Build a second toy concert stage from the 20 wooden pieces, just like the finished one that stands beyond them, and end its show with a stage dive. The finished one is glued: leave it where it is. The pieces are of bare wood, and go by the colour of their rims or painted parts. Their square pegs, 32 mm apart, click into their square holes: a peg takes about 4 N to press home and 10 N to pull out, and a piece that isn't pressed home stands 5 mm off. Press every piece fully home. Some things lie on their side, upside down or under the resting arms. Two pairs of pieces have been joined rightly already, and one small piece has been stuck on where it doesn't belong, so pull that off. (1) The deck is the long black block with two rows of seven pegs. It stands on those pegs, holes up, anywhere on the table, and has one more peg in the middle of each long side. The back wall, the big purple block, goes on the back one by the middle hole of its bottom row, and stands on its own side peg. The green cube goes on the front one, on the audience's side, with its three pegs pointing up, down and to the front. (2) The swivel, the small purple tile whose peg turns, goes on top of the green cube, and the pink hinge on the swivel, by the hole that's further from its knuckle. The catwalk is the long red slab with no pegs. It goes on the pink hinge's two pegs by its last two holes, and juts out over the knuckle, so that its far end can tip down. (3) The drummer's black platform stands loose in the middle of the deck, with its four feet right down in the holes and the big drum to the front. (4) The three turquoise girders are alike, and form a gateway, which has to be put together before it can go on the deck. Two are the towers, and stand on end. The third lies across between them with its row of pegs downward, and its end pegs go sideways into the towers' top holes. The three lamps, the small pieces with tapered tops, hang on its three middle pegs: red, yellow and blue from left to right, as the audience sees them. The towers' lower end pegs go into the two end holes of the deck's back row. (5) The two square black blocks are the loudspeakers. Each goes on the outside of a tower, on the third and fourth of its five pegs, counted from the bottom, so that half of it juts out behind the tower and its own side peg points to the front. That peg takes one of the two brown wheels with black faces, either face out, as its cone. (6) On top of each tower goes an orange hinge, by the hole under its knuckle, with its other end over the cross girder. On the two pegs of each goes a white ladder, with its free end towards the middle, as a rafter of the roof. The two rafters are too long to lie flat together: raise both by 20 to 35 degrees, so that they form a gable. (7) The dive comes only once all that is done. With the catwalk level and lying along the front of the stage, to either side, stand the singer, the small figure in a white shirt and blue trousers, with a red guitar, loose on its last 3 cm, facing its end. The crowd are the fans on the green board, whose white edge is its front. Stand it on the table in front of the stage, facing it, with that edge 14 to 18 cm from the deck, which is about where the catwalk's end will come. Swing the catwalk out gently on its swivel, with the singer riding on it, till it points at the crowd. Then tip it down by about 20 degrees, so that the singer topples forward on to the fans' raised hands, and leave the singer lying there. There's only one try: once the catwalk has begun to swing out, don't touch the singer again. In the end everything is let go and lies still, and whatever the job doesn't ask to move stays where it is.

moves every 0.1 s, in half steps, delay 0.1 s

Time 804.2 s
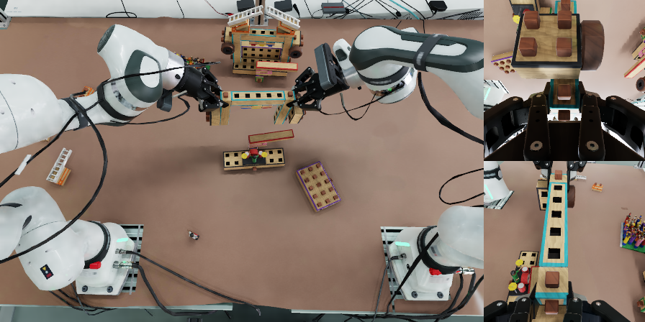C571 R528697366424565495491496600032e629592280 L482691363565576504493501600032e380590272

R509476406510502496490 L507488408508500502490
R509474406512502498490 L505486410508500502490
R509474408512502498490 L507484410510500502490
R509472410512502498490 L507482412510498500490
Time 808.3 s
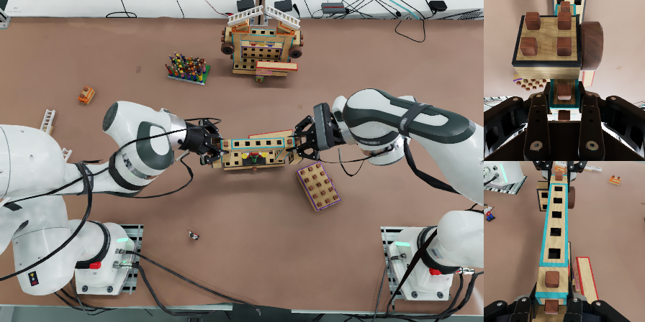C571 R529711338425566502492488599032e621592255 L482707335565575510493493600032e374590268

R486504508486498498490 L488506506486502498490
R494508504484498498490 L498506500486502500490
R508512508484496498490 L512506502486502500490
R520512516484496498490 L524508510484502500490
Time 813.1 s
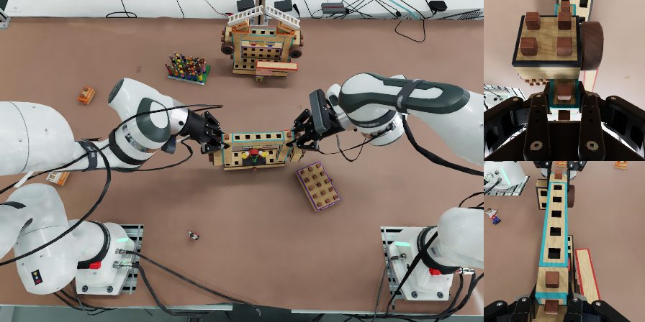C571 R529714342428569491492505600032e625592271 L483710340567574496494511599032e380590272

R516514488 L522516486
R514510500 L520514496
R510506510 L516510508
R496502514 L500510510
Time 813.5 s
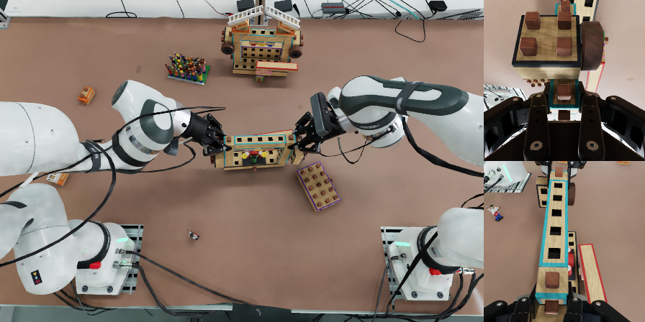C571 R531716341429569490492505600032e625592271 L484711339566575495494512599032e381590273

R482502512 L488510508
R478502504 L482510502
R474502498 L478512496
R482504494 L488512492
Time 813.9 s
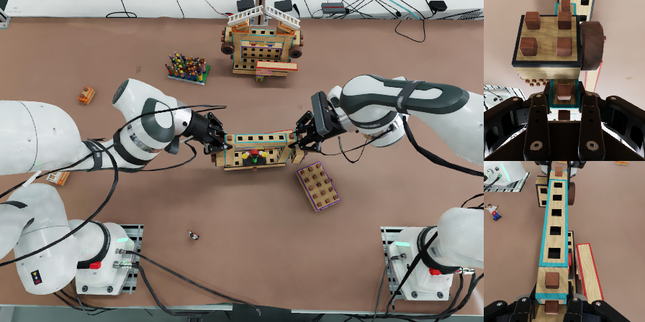C571 R531716342429569491492505600032e625592272 L485711340567575496494511599032e382591273

R492504492 L496512488
R498504496 L502512492
R504504498 L508512496
R500504504 L504514500
R496504508 L502514504
R490504506 L494514502
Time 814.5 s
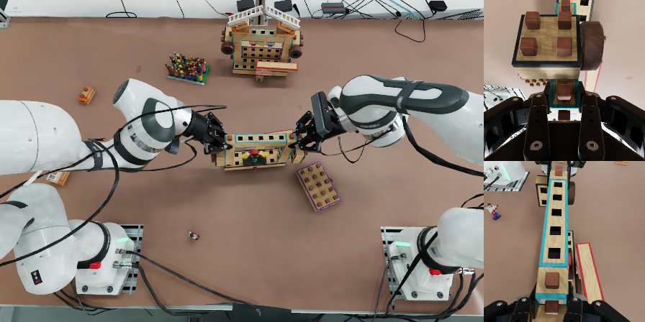C571 R531716342429570491492505600032e625592272 L485711340566575495494511599032e382591273

R484504506 L488514502
R484504502 L488514498
R486506500 L490516496
R490506500 L494516496
R496508498 L500518494
R496508500 L500518498
R498508504 L502518500
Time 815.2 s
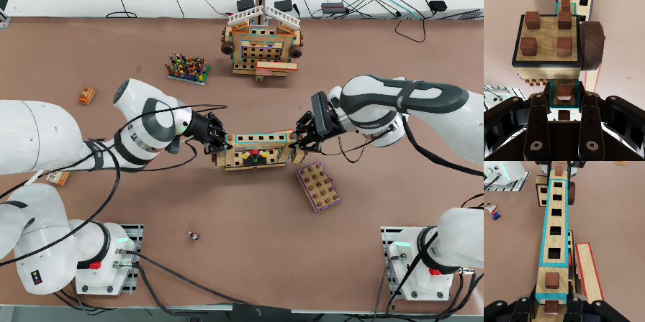C571 R531716342429569491492505600032e625592272 L485711340567574495494511599032e383591274

R494510502 L498518500
R490510502 L496520498
R490510502 L494518498
R490508502 L494518498
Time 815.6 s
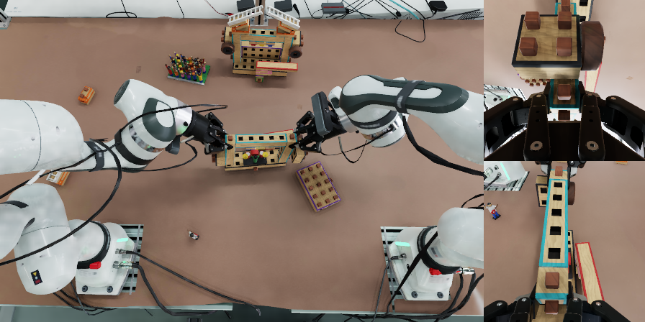C571 R532716342429569491492505600032e625592273 L485712340567574495494512599032e383591274

R490508502 L494516498
R490508502 L494516498
R490508502 L494516498
R490508502 L494516498
R490508502 L494516498
R490506500 L496512498
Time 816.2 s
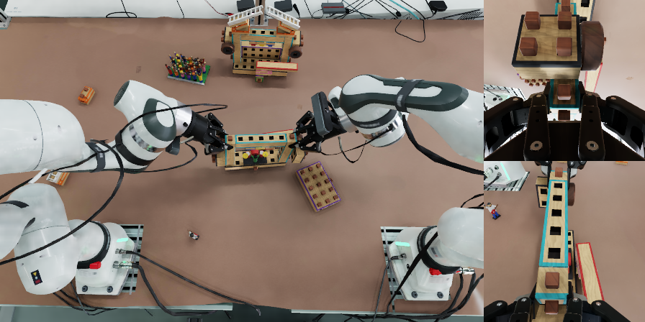C571 R531717343428569491492505600032e625592274 L485713340567574496494511599032e383591274

R494504500 L498508496
R496504498 L500502496
R498504498 L502500496
R498504498 L502500496
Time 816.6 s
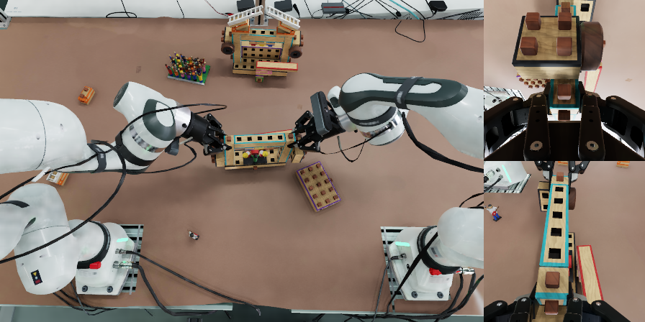C571 R531717343427568490491505599032e626592276 L484714340567574496494511599032e384591274

R498504498 L502500496
R498504498 L502500496
R498504498 L502498496
R498504498 L504498496
R498504498 L504498498
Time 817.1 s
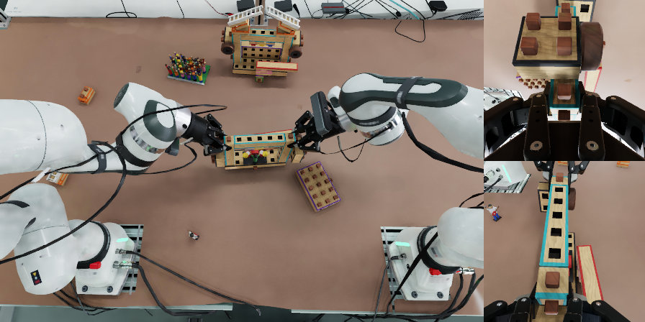C571 R531717343427568490491505599032e626592276 L484714340567574496494510599032e384591274

R498504498 L504498498
R498504498 L504498498
R500506496500502500490 L508492496500500502490
R504508494502502502490 L512488492502502504490
R506508494504502502490 L516484490502502506490
R508510492506502502490 L520478488504502508490
R508510492506500502490 L516480482502500508490
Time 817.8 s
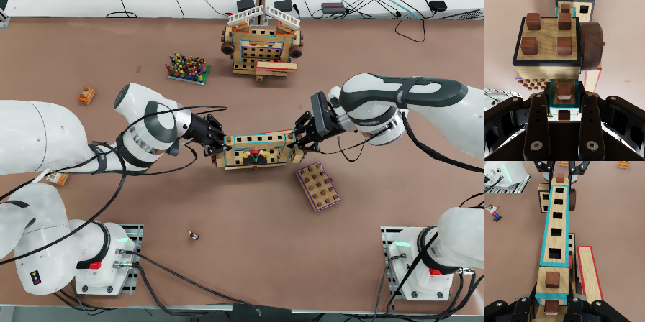C571 R530717343427567490490504599032e626592276 L484714340566575497493510599032e384591274

R508510492 L514484476502498508490
R506510494504500498490 L510488476
R506510494 L506492478
R504510494504500496490 L502496486500500500490
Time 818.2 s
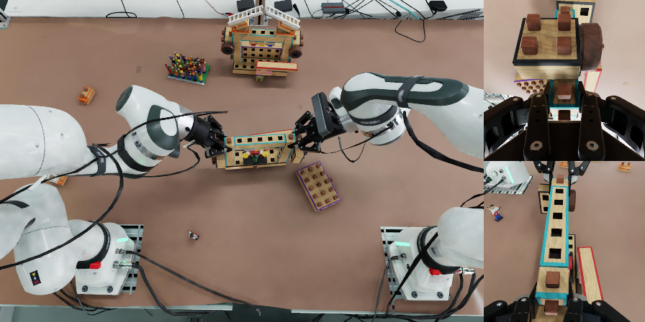C571 R531717343426567490489503599032e626592276 L484714339563577499491508599032e383591273

R502510494504500494490 L500500490
R500510494504500492490 L496502490500502496490
R498510494504500492490 L494506492
R496510494504502490490 L492508494500502494490
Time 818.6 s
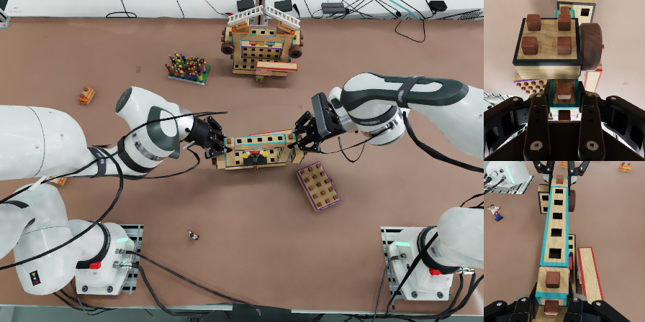C571 R530717342426567490489503599032e626592276 L484715339564577500491508599032e383591273

R496510494502502488490 L492508494500502494490
R496510496502502488490 L492510494500502494490
R496510494502502488490 L490510494
R496510494502502488490 L492510494
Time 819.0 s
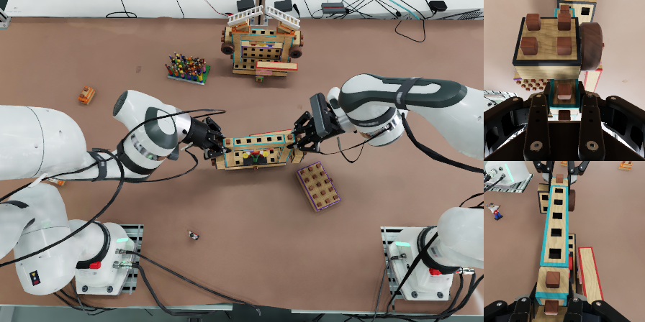C571 R530717342427568490489502599032e626592276 L483715338566575501491508599032e383591273

R498510496502502490490 L494510496
R498510496502502490490 L494510496
R500510496502500492490 L494510496
R500510496502500492490 L494510496
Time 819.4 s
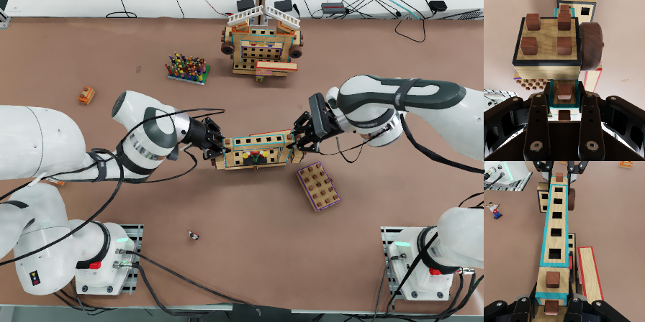C571 R530717342428569490489503599032e626592276 L483715338567574501491508599032e383591273

R500510496502500492490 L494510494
R500510496502500492490 L494510494
R500510496502500492490 L494510494
R500510494502502492490 L494510496
R500510494502502492490 L494510494
R500510496502502492490 L494510494
R500510496502502492490 L496510494
R500510496502502492490 L496510494
R500510496502502492490 L496512496
R498510496502502492490 L496512496
R498510494502502492490 L496512502498504500490
R498510494502504492490 L498510506498506498490
R500510496502504492490 L498508510498506498490
R500510496502506492490 L500508512498506498490
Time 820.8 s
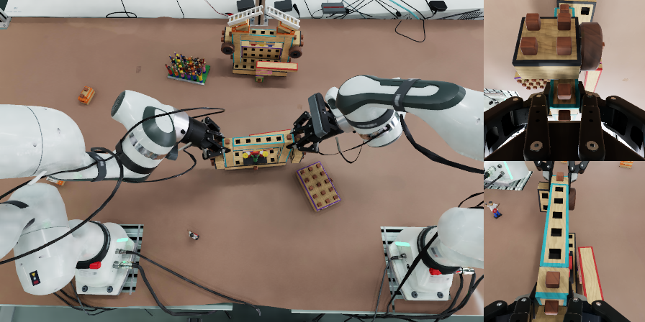C571 R529717342428569490489502599032e626592276 L483715339567574500492508599032e383591273

R500510496502506492490 L500508512
R500510496502506492490 L502506514500506498490
R500510496502508492490 L502506514500506498490
R500510496502508492490 L502506516500506498490
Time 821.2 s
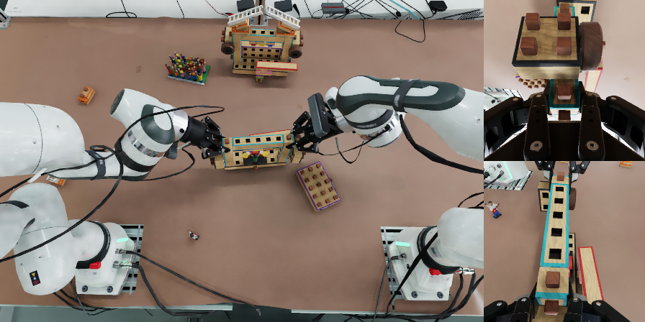C571 R529717342429569491489502599032e626592275 L483715339568573498493509599032e383591274

R500510496502510492490 L502506518500506498490
R500500500500500500490 L500500500500500500490
hold
hold
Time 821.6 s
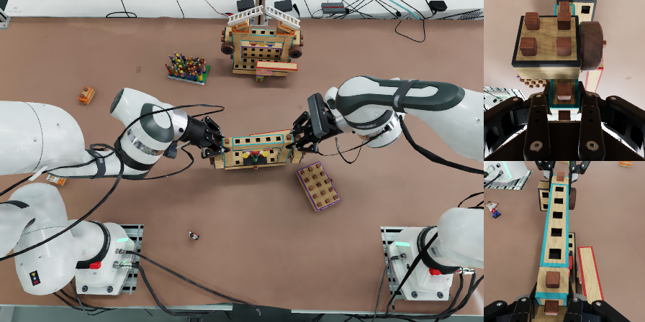C571 R529717342429569491489502599032e626592275 L483715339569572498494509599032e383591274

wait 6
R498504500 L502504494502496500490
R498510502502500498490 L504508488502492498490
R496510504502498498490 L498506486502492500490
R494510508502496498490 L490504486502494502490
R492510506 L488504484
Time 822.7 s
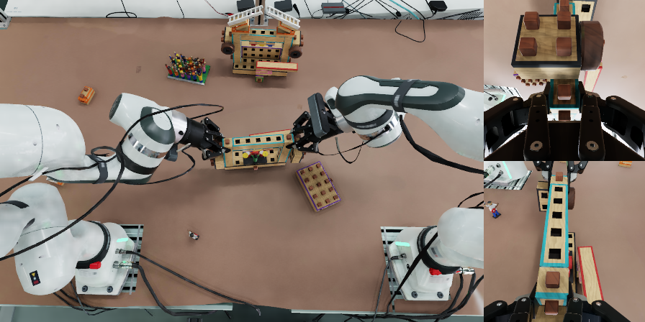C571 R529717342429570491489502599033e626592276 L483715338570572502490507599032e382591273

R492510504 L486502478
R494510498 L492502476
R500500500500500500490 L500500500500500500490
hold
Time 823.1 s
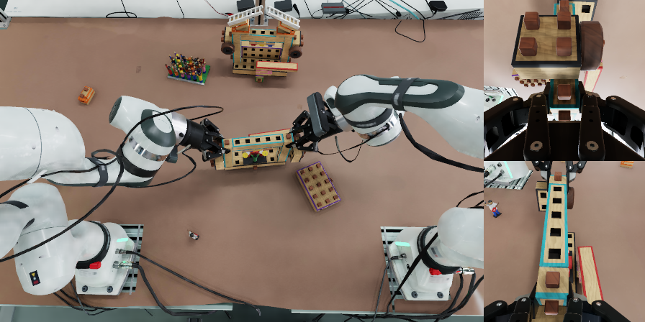C571 R529717343429569490488502599033e626592277 L483715338569572503489507599032e382591273

R498500510
R498500510
R498500510
R498500510
R498500510
R498500510
R498500510
R498500508
R498500508
R498500508
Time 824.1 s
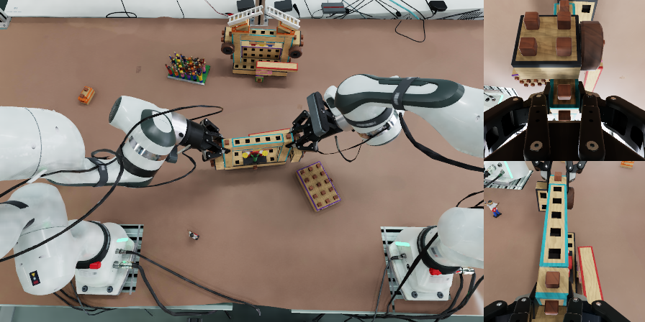C571 R529717343429569490488502599033e626592277 L483715338569572503489507599032e382591273

R500502508 L504496502500500502490
R502502508500502502490 L508492506
R504504508500502504490 L512488508500500504490
R506506510 L516484512500500506490
R508506510500502506490 L518482514500498506490
R508508508500504508490 L522478518500496506490
R508510508500504508490 L524476518500496506490
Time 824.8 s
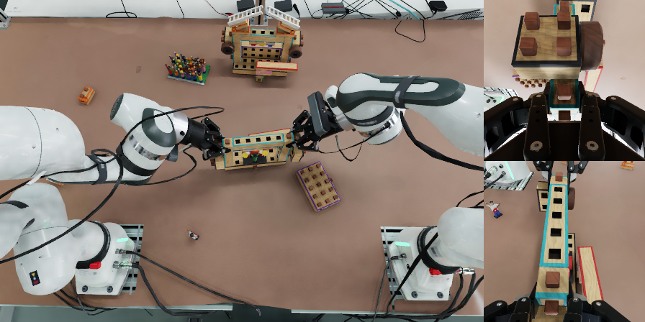C571 R529717343428568489487502599032e627592278 L483714339568573502489507599032e382591273

R510512508500504508490 L526474520502496506490
R508512508500502506490 L522478504502492508490
R506512506500500504490 L518484490502490508490
R504512506 L512488490502488506490
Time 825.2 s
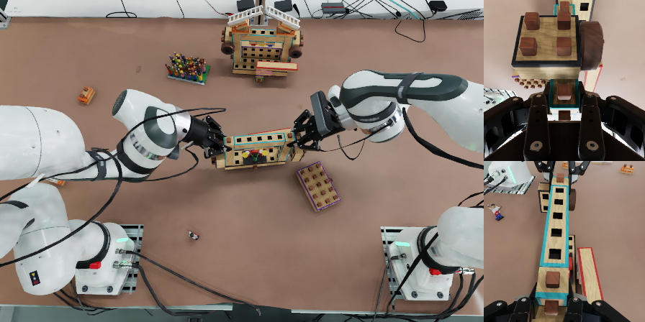C571 R530717344426566488486502599032e627592279 L484713339566575502489507599032e382591273

R502512504502500500490 L508490490502490504490
R498512504 L504494496502492500490
R498512504502500496490 L500496500502494498490
R496512504502500494490 L498498502502494496490
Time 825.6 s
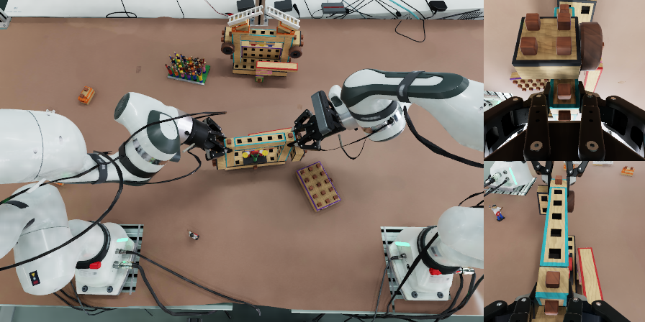C571 R530717344425565488486502599032e627592280 L484714338565576503487507599032e383591272

R494512504502500492490 L496500504502494496490
R492512504502502490490 L494502506502496494490
R492512504502502488490 L492502506502496494490
R492512502502504490490 L494502506504496494490
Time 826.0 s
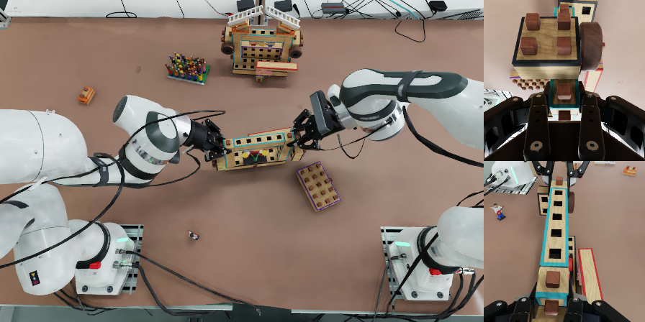C571 R530717344426566487484502599033e628592280 L484715338567574504486508599032e383591273

R492512502502504490490 L492504506504496496490
R494512500502504490490 L494504504
R494512500502504492490 L494504504
R494510500500504492490 L494504504
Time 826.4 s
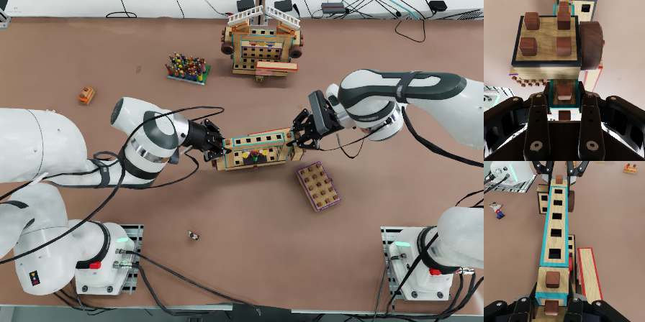C571 R529717344427567487484502599033e628592280 L483715338568573505486507599032e383591273

R494510500500504492490 L494504504
R494510500500504492490 L494504504
R494510500500504492490 L494504504
R494510500500504494490 L494504504
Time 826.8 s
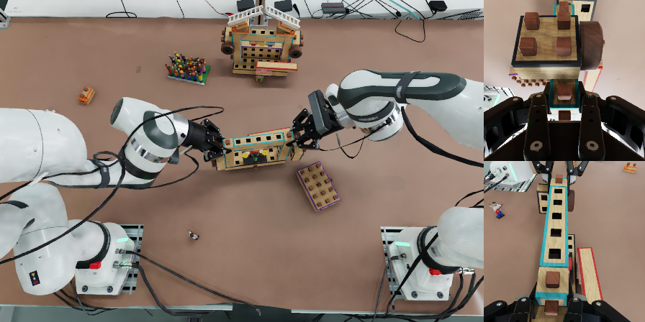C571 R529717344427567487485502599033e628592280 L483715338568573505486507599032e383591273

R494510500500502494490 L494504504
R494510500500502494490 L494504504
R494510500500502494490 L494504504
R494510500500504494490 L494504504
R494510500500504494490 L494504504
R494510500500504494490 L494504504
R496510500500504494490 L496504502
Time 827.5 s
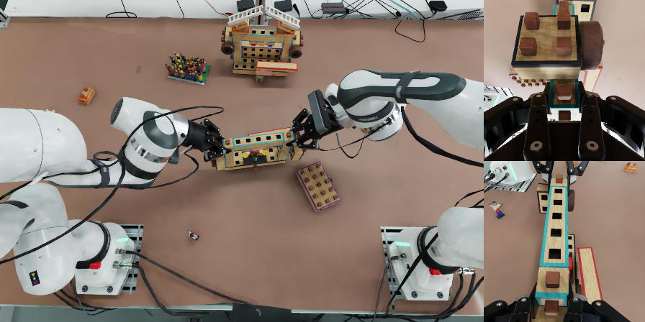C571 R529717344427567487484502599033e628593281 L483715338568573505486507599032e383591273

R496510500500504494490 L496504502
R494510500500506494490 L496504510502500500490
R494510500500506494490 L496502518
R496510500500508494490 L498500520502502498490
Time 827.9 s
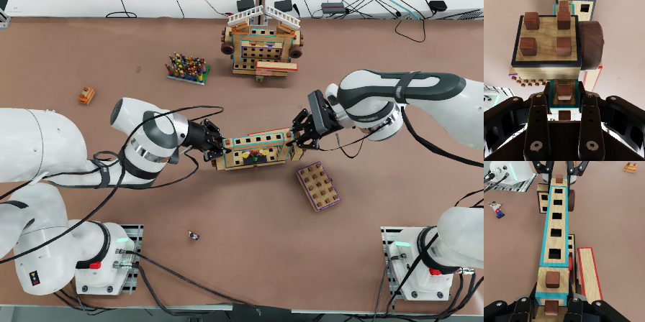C571 R529717344427568487484502599033e628593281 L483715338569573505486507599032e383591273

R496510500500508494490 L498498522
R496510500500510494490 L500498522502502498490
R498510500500510494490 L502498522
R498510500500512494490 L502498524502502498490
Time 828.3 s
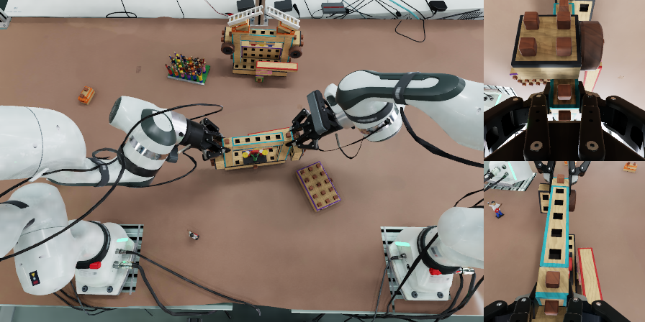C571 R529717344428568488485502599033e627593280 L483715339570572504488507599032e383591273

R498512500500512494490 L502496524
R500510500500512494490 L504496524502502496490
R500510500500512494490 L504494524502504496490
R502510500500512496490 L506494522
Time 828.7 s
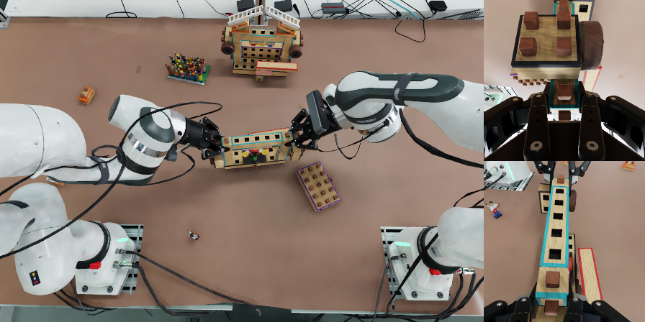C571 R528717344428569489486502599032e627593280 L482715340571571503490507599032e383591274

R502510498500512496490 L508492520
R504512498500510496490 L508492518
R504512498500510496490 L508492516
R504512498500510496490 L508492516
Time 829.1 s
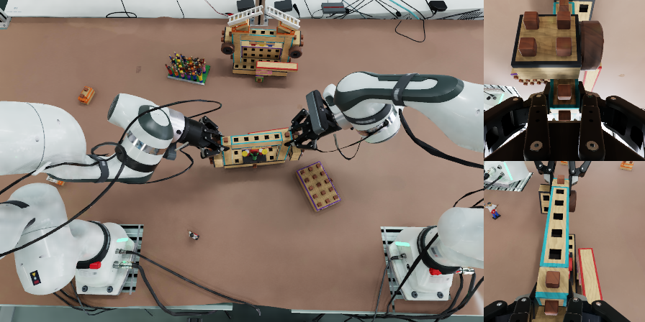C571 R528717344428568490487502599032e627593280 L482716340571570502490507599032e383591274

R504512498500508496490 L508492516
R504512498500508496490 L510492514
R504512498500508496490 L510492514
R504512498500508496490 L510492514
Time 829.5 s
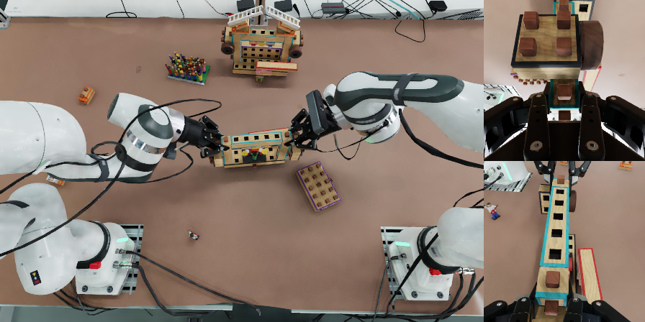C571 R528717345428568490488502599032e627593280 L482715341571570502491507599032e383591274

R504512498500508496490 L510492514
R504512498500508496490 L510492514
R504512498500508496490 L510492512
R504512496500508496490 L510492512
R504512496502508496490 L510492512
R504512496502508496490 L510492512
R504512496502508494490 L510492512
R504512496502506494490 L510492512
R504512496502506494490 L510492512
R498502498504504496490 L506492504504496500490
R494494500508502496490 L502492496508492498490
R494496496512502496490 L502492492512492498490
R494496490514502496490 L500494488514494500490
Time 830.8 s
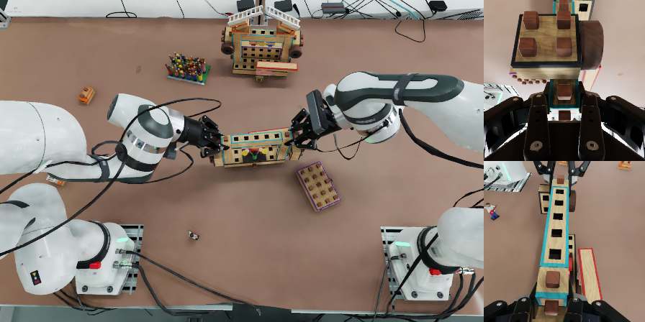C571 R528717345428569491488501599032e627593280 L482715341572569504490505599032e383591274

R494498486512502498490 L498496486510496502490
R496498482510502498490 L496498488506496502490
R496498482506502498490 L494500488
R496496482 L490504488
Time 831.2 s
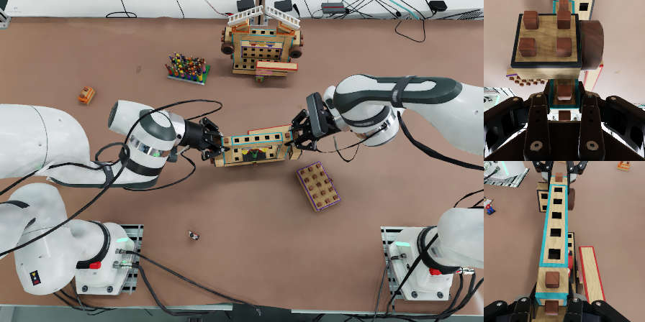C571 R528718345428569493488497599032e627592280 L482716340572569507489501599032e384591274

R498498482 L490506488
R500500482 L488510488
R500502484500504498490 L488510490500496502490
R500502488498504496490 L486508494496496502490
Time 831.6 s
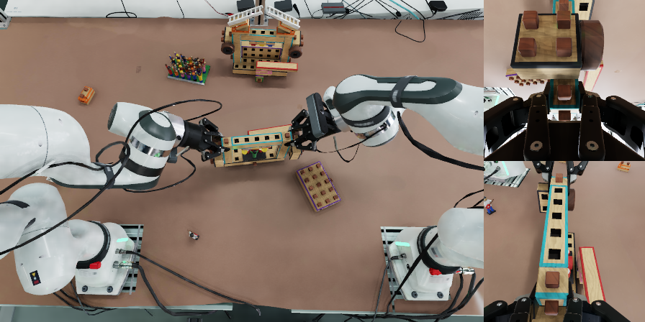C571 R528718345428569493488496599032e627592280 L482716340572569508489500599032e384591274

R498502486 L486510494
R498502486500504496490 L486512492498496502490
R498502480504504496490 L486510486502496502490
R498502474508504496490 L488510480506496502490
R500502474508504498490 L488508480508496504490
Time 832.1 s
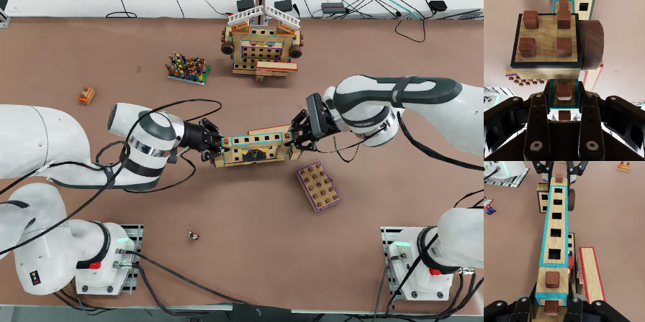C571 R528718345428569494488496599032e627592280 L482717340573568509488500599032e384591274

R504502474508504498490 L492504482506498506490
R506500482502502498490 L494500488500498506490
R508500488496502496490 L494498496494498504490
R506502494494502496490 L494498500490498502490
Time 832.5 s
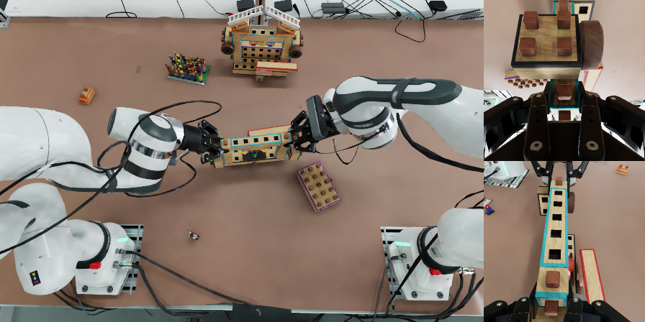C571 R528718344427568495488494599032e626592279 L482717340572569510488497599032e384591274

R506502498490502494490 L492500504486498502490
R504502494492504494490 L492500500490496500490
R504502492494504494490 L492502496496496500490
R504500488498502496490 L492500492
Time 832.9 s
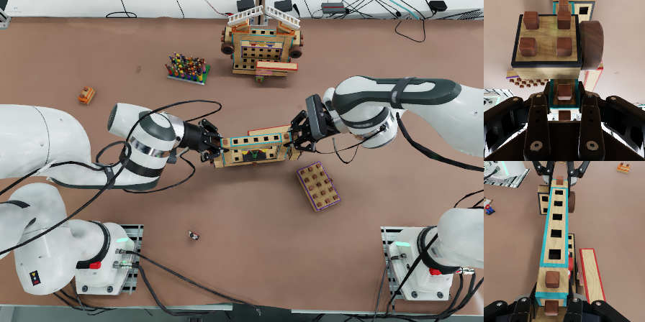C571 R528718344428569494488495599032e627592280 L482717340572569508489500599032e384591274

R506500486500502496490 L494500490500496502490
R504500488 L496496492
R500500490 L500494494
R500498490 L502492494
R498498492 L502490496
R498498492 L502490496
R498498492 L502490496
R498498492 L502490496
R498498492 L502490496
R498498492 L502490496
R498498492 L502490496
R498498492 L502490496
R498498492 L502490496
R498498492 L502490496
R498498492 L502490496
R498498492 L502490496
R498498492 L502490496
R498498492 L502490496
R498498500500502498514 L504490500500496500519
R498500508500502498506 L504488506500496500519
R498500508500502498506 L504488506500496500519
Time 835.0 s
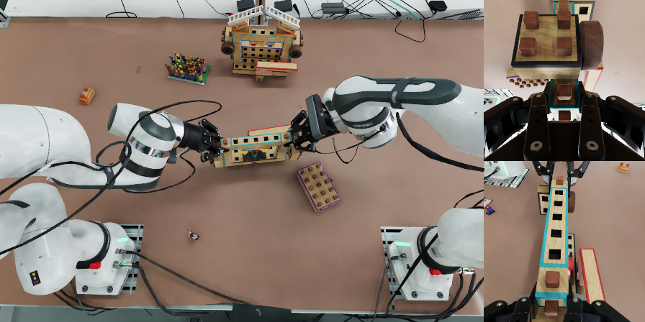C571 R528718345428569495488495599036e627593280 L482717340572569508489500599039e384591274

R498498506 L500492504500496502512
L492502500500494504500
R496496500 L486508498498494504500
R498496500 L484508498498494504500
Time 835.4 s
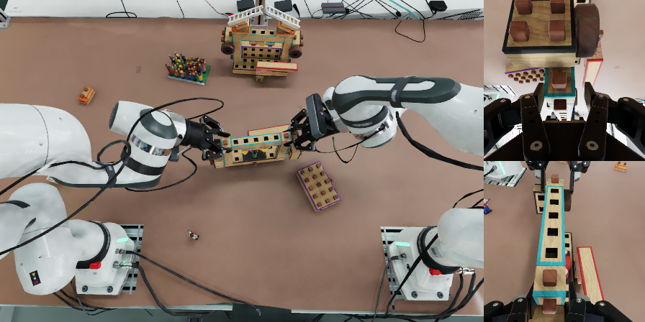C571 R528718346428569495489495599038e627593281 L484715341573568508490499599051e384591274

R498496500 L484508498498494504500
R498496500 L484508498498494504500
R498496500 L484508498498494504500
R498496500 L488506496
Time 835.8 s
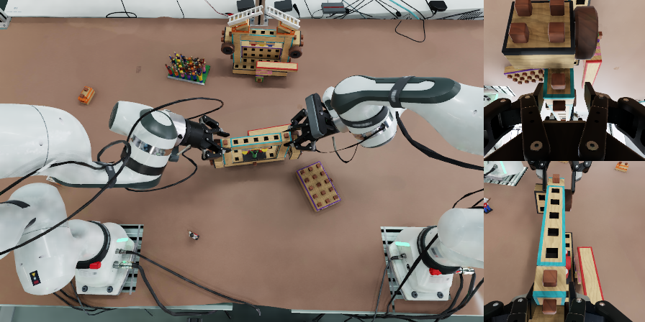C571 R528718346428569495488495599038e627593281 L483715341572569509488500599051e384591274

R498496500 L492504494
R498496500 L496500494
R498496500 L498498496
L500496496
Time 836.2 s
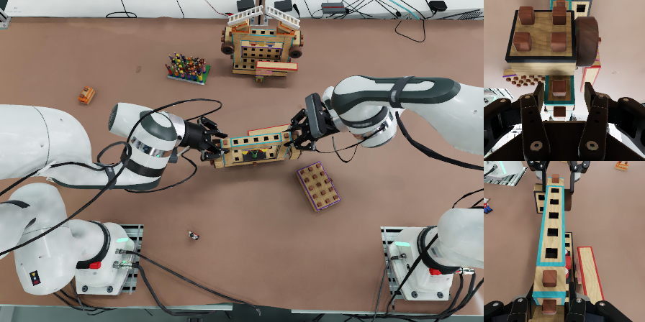C571 R528718346428570495489495599038e627593281 L482717341571570509487500599051e384591274

L500494498
L500494498
L500494498
L500494500
L500494500
L500496498
hold
